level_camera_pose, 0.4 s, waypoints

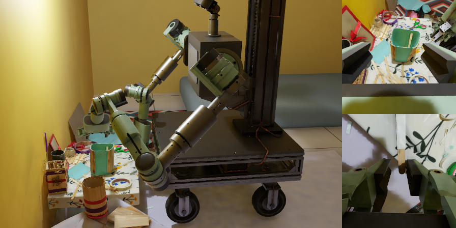R -159 865 1770, -13 99 11, -75 -17 64, 23. L -310 649 1517, -19 65 74, 97 1 24, 68. Base. Head 0 58. Camera 876, 0 34 94, 100 0 0
R460716693487599511425483564023 L422662629481565574597501524068 B500500500 E500500

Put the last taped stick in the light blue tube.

R461716692487598511428483567004 L422662629481565574597501524070
